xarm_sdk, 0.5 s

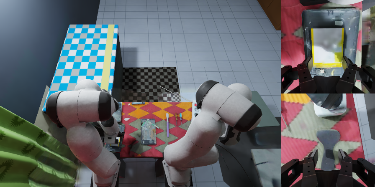R 177 -376 42, 0 0 -100, -28 -96 0, 42. L 172 177 26, 1 -1 -100, 13 99 -1, 59. Camera -118 20 1156, 49 -2 -87, -1 -100 1
right.set_servo_cartesian([176.6, -375.9, 41.9, 179.9, 0.0, -16.1])
right.set_gripper_position(422)
left.set_servo_cartesian([171.5, 177.4, 26.3, -179.4, 0.5, 172.8])
left.set_gripper_position(586)

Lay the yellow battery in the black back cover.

right.set_servo_cartesian([176.7, -376.1, 41.9, 179.9, 0.0, -16.1])
right.set_gripper_position(423)
left.set_servo_cartesian([172.1, 181.3, 24.6, -179.7, 0.0, 173.0])
left.set_gripper_position(188)
